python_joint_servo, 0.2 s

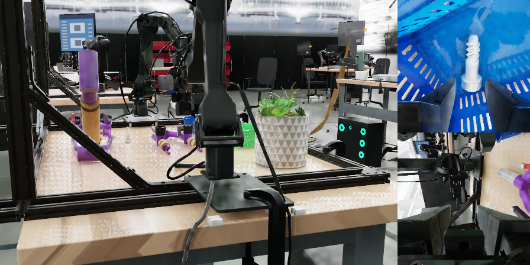R joints -9 105 53 40 -13 -91, 39 54 177, -8 97 -23, -1 -23 -97, 32. L joints 38 97 48 -26 3 -169, 189 197 28, 11 -24 -96, 90 44 0, 28. Camera -283 -1223 269, 30 94 -17, 95 -30 0
right.servo_j([-0.149, 1.827, 0.924, 0.705, -0.225, -1.580])
right.gripper.move(0.032)
left.servo_j([0.669, 1.689, 0.837, -0.457, 0.055, -2.941])
left.gripper.move(0.028)

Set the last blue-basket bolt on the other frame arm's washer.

left.servo_j([0.669, 1.709, 0.833, -0.435, 0.054, -2.942])
